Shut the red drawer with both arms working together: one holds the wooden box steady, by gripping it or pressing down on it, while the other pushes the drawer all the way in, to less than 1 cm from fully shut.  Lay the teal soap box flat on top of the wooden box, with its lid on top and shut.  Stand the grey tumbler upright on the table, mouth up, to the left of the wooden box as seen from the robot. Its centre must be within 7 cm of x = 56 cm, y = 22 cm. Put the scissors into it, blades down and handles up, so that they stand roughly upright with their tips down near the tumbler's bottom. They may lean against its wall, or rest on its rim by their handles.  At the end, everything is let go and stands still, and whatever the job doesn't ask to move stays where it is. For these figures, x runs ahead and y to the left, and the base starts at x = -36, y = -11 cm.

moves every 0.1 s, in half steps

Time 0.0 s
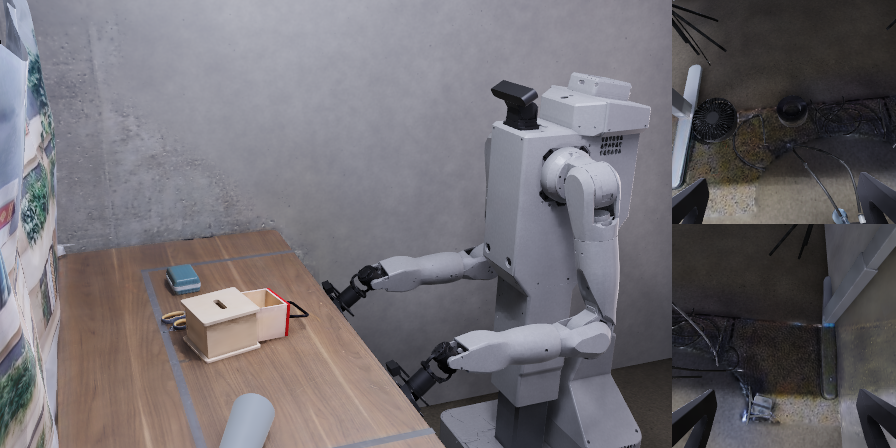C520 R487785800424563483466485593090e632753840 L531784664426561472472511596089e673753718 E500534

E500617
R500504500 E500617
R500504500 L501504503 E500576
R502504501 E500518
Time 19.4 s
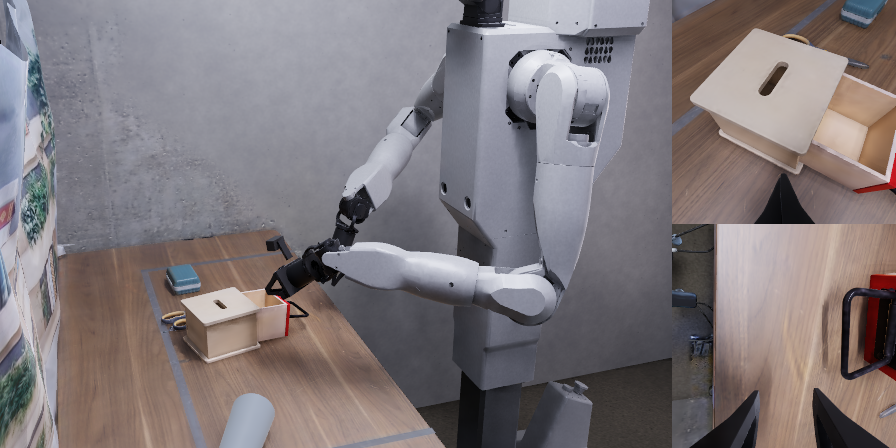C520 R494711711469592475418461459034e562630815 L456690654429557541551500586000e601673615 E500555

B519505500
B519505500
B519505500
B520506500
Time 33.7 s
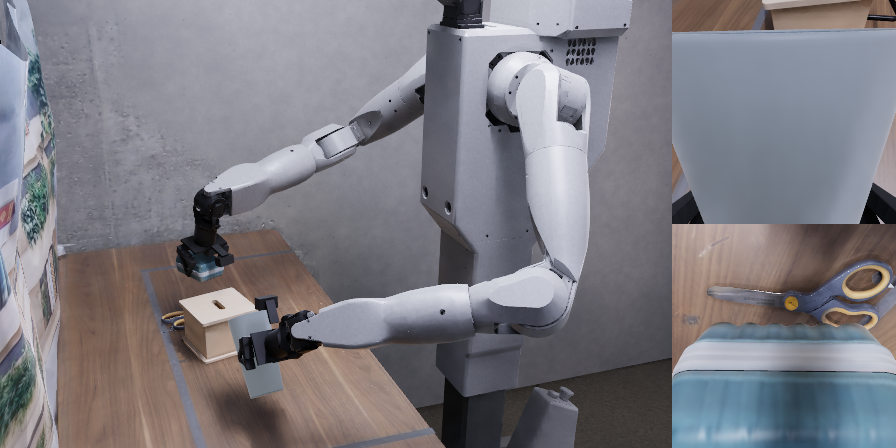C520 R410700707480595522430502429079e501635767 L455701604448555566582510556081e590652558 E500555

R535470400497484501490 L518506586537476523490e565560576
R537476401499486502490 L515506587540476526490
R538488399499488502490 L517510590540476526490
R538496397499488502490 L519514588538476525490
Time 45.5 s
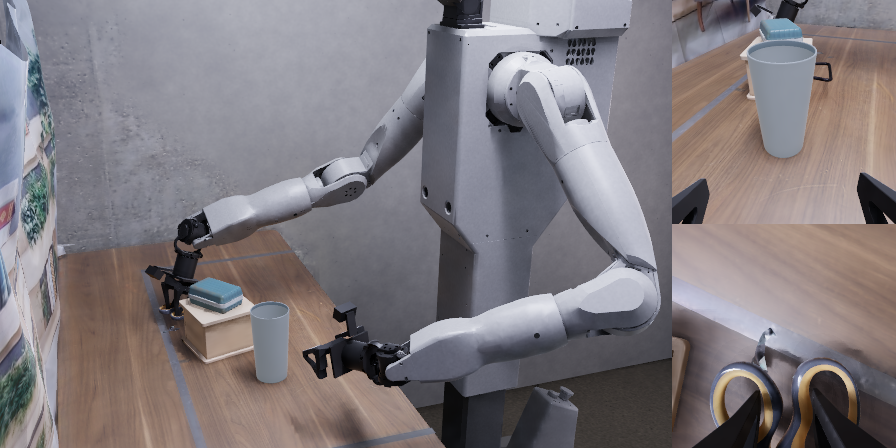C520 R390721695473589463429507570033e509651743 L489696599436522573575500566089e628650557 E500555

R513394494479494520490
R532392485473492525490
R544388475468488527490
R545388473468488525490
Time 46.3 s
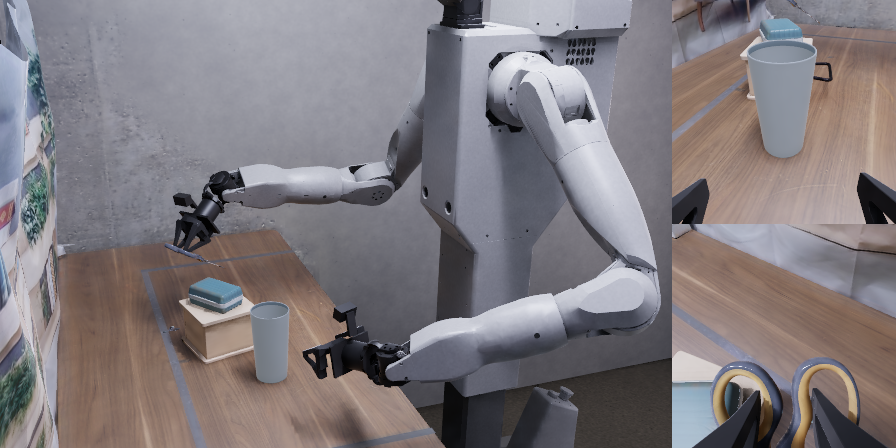C520 R400672686453552428418505557033e529659758 L489696599436522573575500566089e628650557 E500555

R551384456465490529490
R562394440464488526490
R579416427463486523490
R585426421463486522490
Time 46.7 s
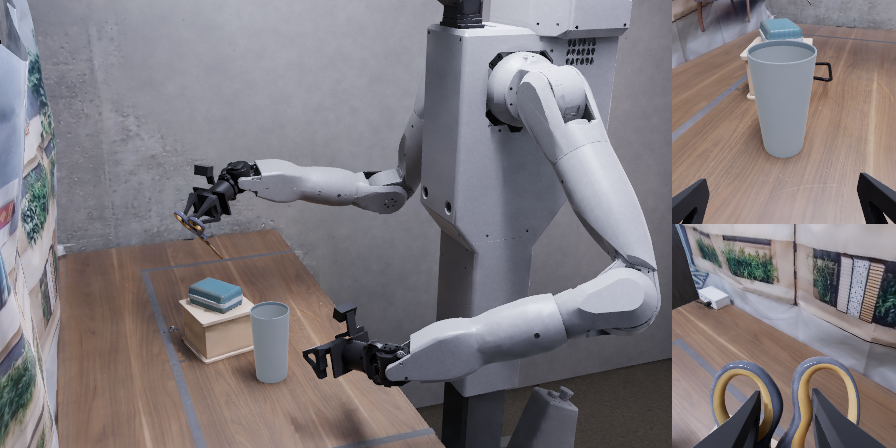C520 R411651675452523415413501549033e538664754 L489696599436522573575500566089e628650557 E500555

R592442413465486518490
R595456409467488516490
R597470410468488515490e571526456
R602480408469488511490e571522456
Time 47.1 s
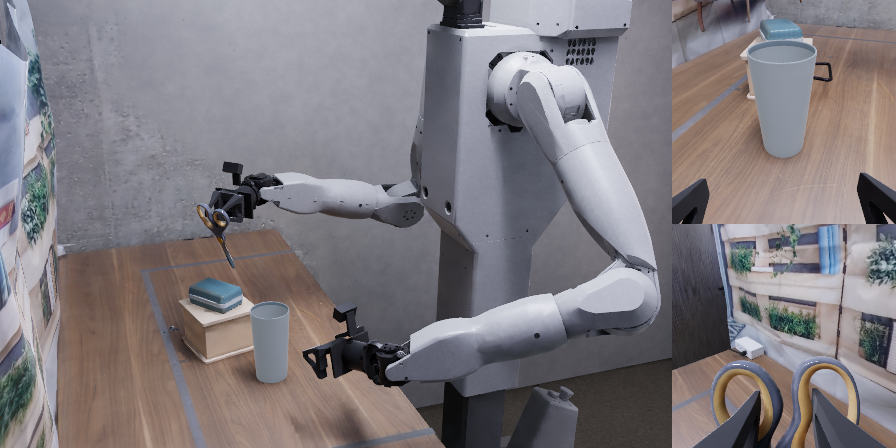C520 R429643658459498409409500542033e550670745 L489696599436522573575500566089e628650557 E500555

R602490408472488510490
R599486411471490511490
R597484412472490510490
R594484413473490510490
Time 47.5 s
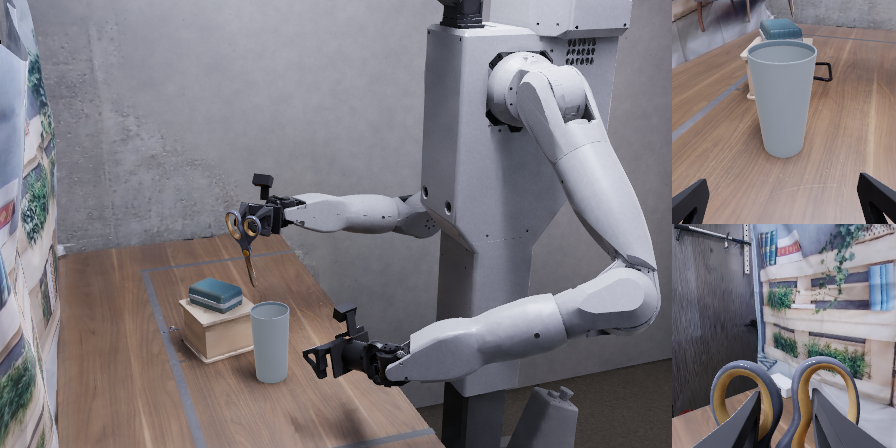C520 R449641640467478408406499534033e563674736 L489696599436522573575500566089e628650557 E500555

R575486432478492510490
R559488448483494507490
R529494476491498501490
R508496496
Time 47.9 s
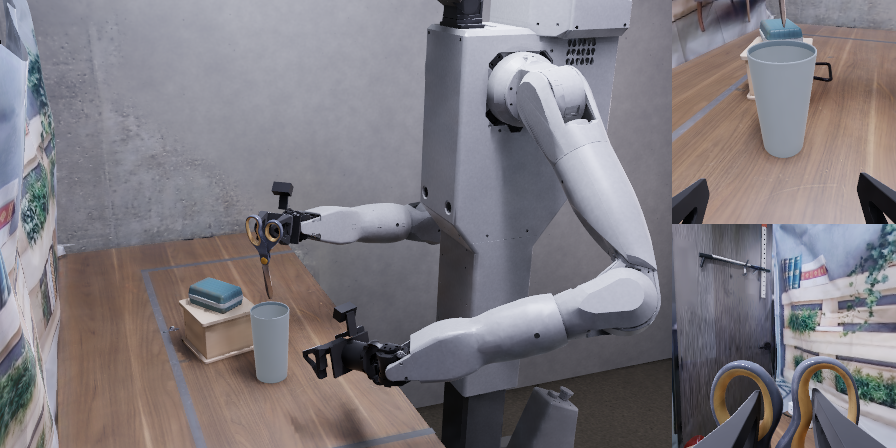C520 R459640630472468410405499530033e569675729 L489696599436522573575500566089e628650557 E500555

R499498504
R499496504
R499496504
R499496504
hold
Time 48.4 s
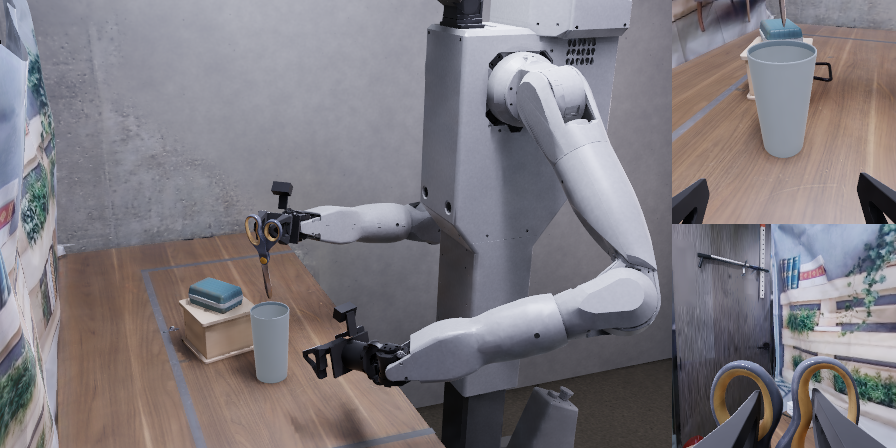C520 R459639630471468410405499531033e569675729 L489696599436522573575500566089e628650557 E500555

hold
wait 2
R503526503
R505552504
R507582504
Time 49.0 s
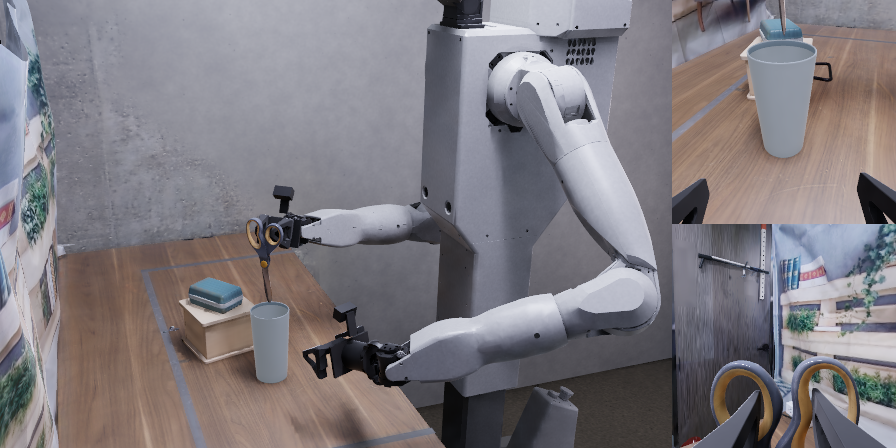C520 R459644631471467410405498531033e571675730 L489696599436522573575500566089e628650557 E500555

R509600505
R509600505
R509598505
R507582504
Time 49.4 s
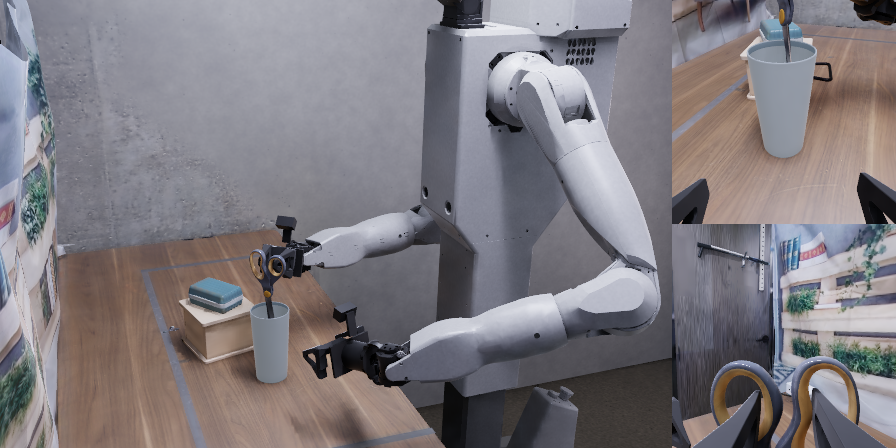C520 R460663633471468410405499531032e573675731 L489696599436522573575500566089e628650557 E500555

R505566504
R506548502
R504536499
R504532499
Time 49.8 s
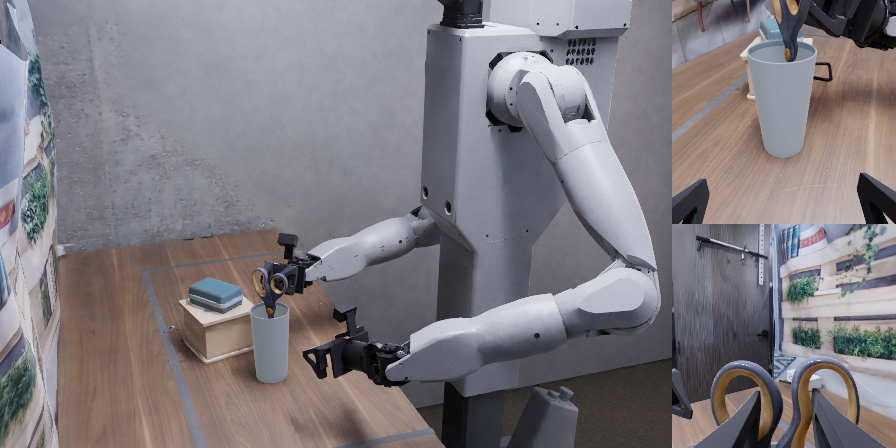C520 R461673634471468410405499531032e574675730 L489696599436522573575500566089e628650557 E500555

R503534499
R503520499
R501508498
R501496496
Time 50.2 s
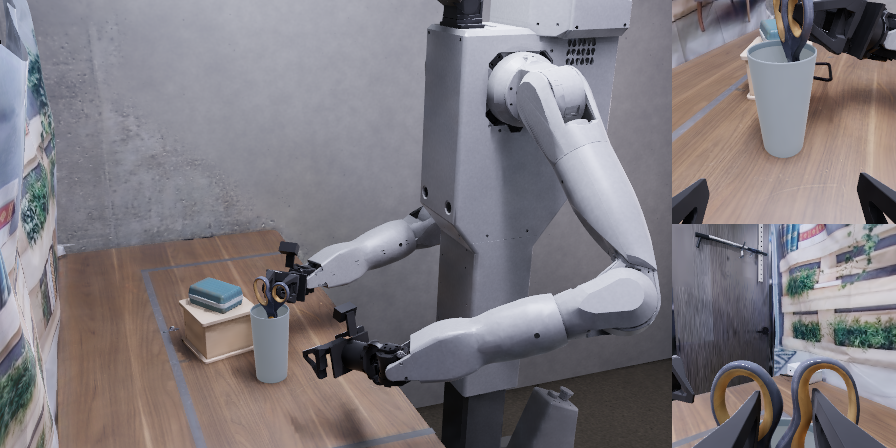C520 R461678635470469410405500532032e574675730 L489696599436522573575500566089e628650557 E500555

R501494496
R501496496
R501496496
R501496496
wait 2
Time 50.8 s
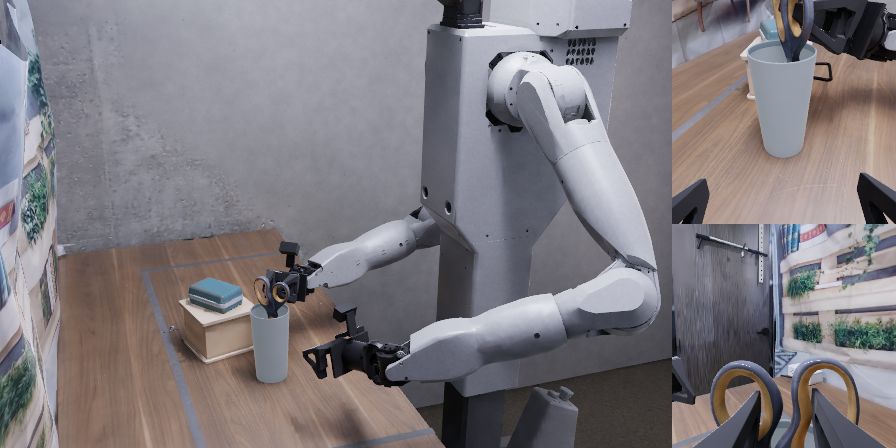C520 R462678634470468410405500531032e574675730 L489696599436522573575500566089e628650557 E500555

hold
R500498500499500502516
R500500500499500502516
R500498500500500500515
hold
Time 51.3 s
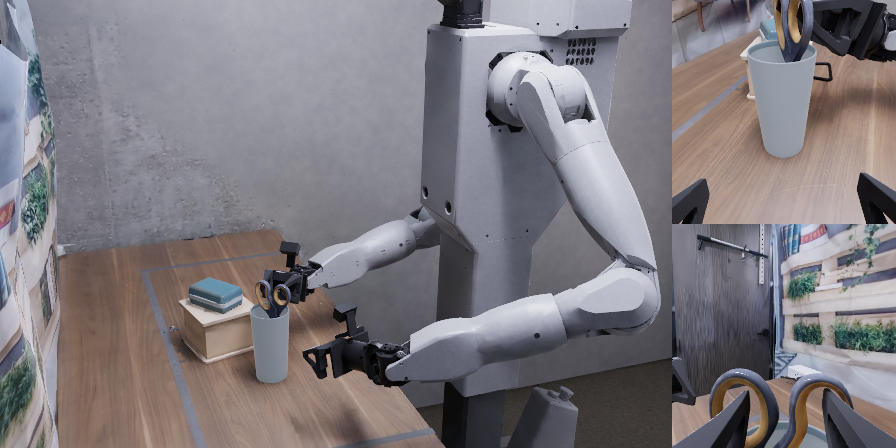C520 R462678634471468410405499531046e574675730 L489696599436522573575500566089e628650557 E500555

hold
hold
hold
R501506509
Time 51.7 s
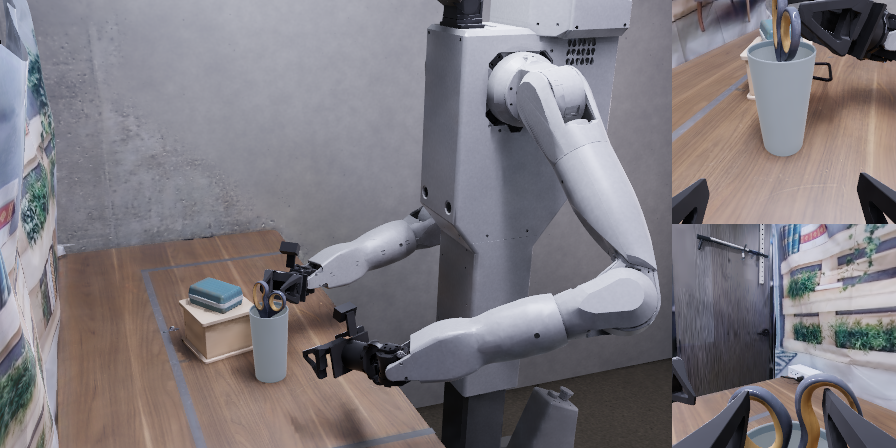C520 R462678634471468410405499531047e574675730 L489696599436522573575500566089e628650557 E500555

R505514516
R507516523
R508518526
R513512542
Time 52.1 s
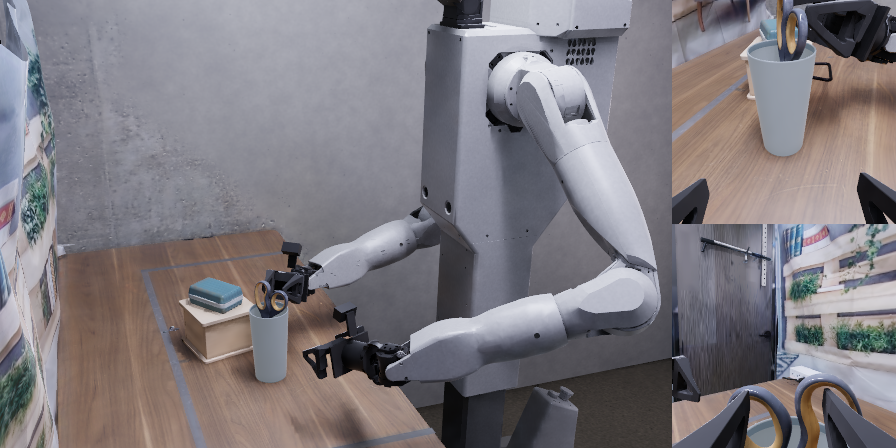C520 R463679637472467410405499530047e575674732 L489696599436522573575500566089e628650557 E500555

R517506558
R522492573
R525478578
R531454584
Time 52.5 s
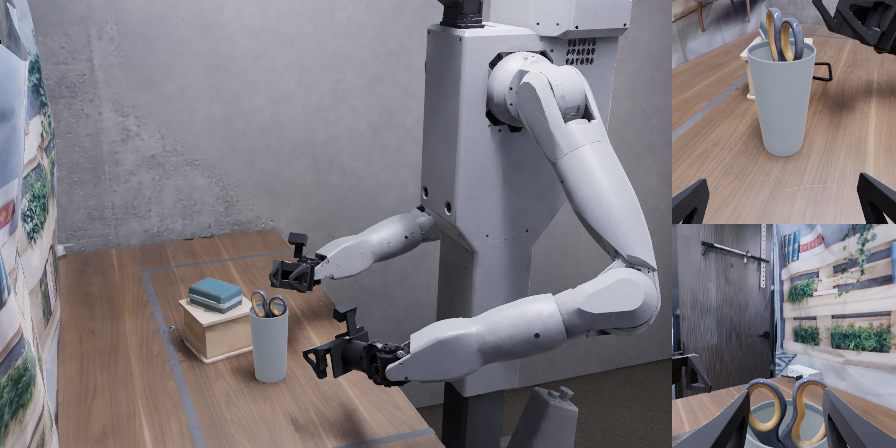C520 R467676650471467410405499531047e580673741 L489696599436522573575500566089e628650557 E500555

R534440589
R529442577
R525458559
R515478530
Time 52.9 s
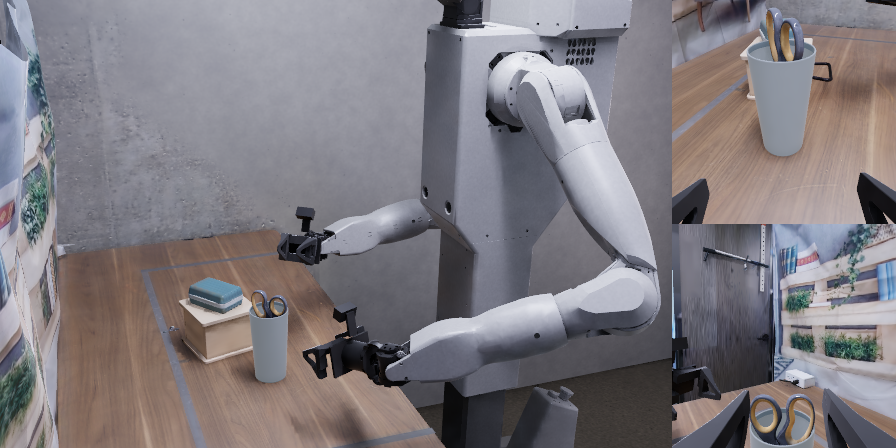C520 R470665664471467410405498532047e587670751 L489696599436522573575500566089e628650557 E500555

R508496509
R504502499
hold
hold
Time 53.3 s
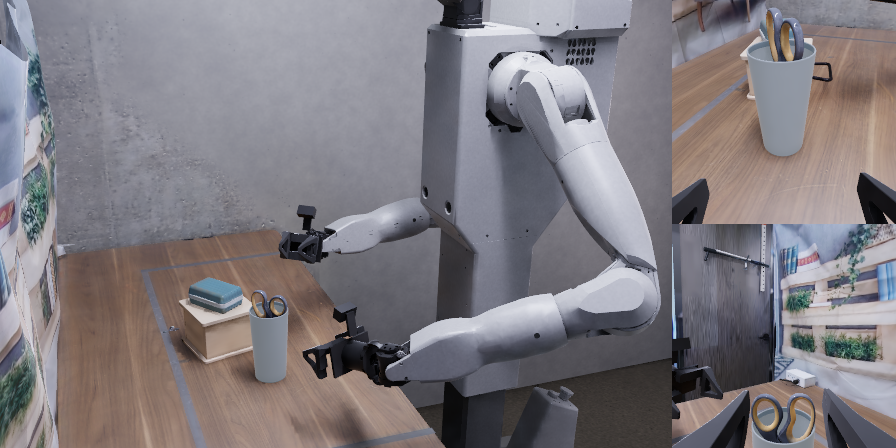C520 R471665665471467410405498531047e587670752 L489696599436522573575500566089e628650557 E500555

hold
hold
hold
hold
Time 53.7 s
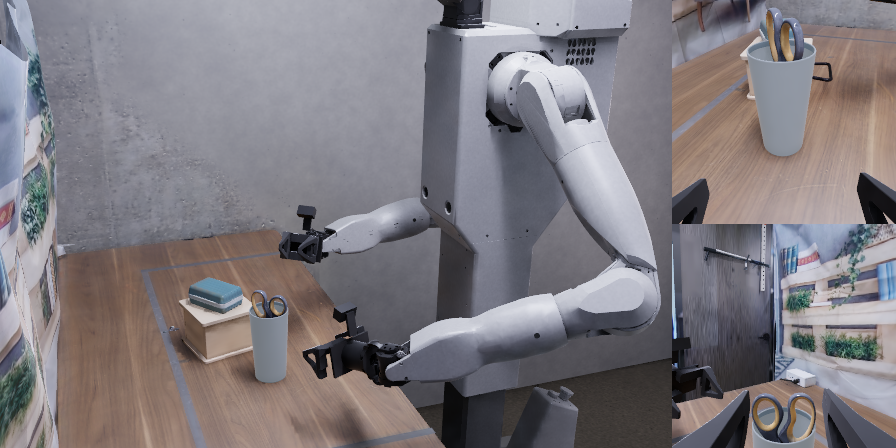C520 R471665664471467410405499531047e587670752 L489696599436522573575500566089e628650557 E500555

hold
hold
hold
hold
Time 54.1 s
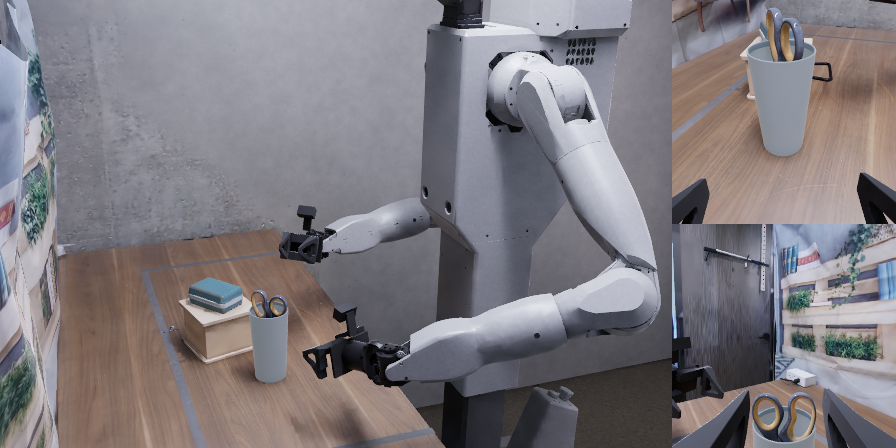C520 R471665665471467410405499531047e587670752 L489696599436522573575500566089e628650557 E500555

hold
hold
hold
hold
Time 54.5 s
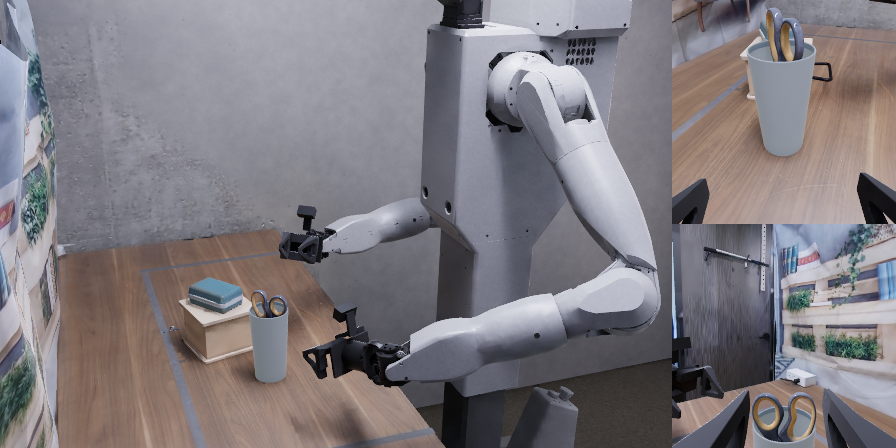C520 R471665665471467410405499531047e587670752 L489696599436522573575500566089e628650557 E500555

done
